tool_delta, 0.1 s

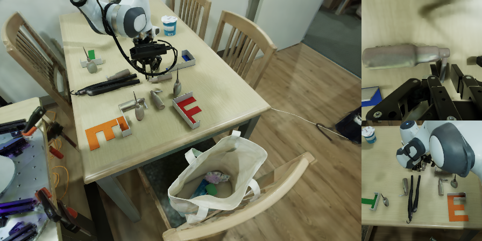R -146 560 716, 2 100 -6, -96 0 -28, 24. Camera 584, 0 78 63, 100 0 0

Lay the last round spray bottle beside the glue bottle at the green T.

R499499506499500498501
